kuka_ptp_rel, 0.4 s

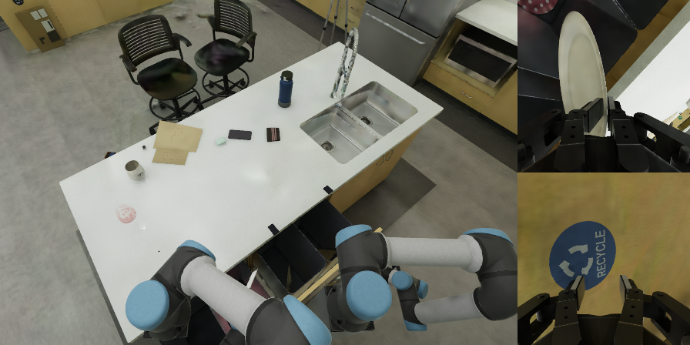R joints -274 1 105 -148 -58 -58, 247 -538 -131, 56 61 -57, -47 -33 -82, 40. L joints -308 -34 142 -156 -74 64, 63 59 89, 61 34 -72, 13 85 51, 8. Camera -127 4 1338, 55 -2 -84, -4 -100 0

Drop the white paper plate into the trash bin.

R: GRIP(40.4)
L: PTP_REL {A1 3.92, A2 4.07, A3 -1.92, A4 -6.76, A5 -5.87, A6 -5.08}
L: GRIP(0.0)
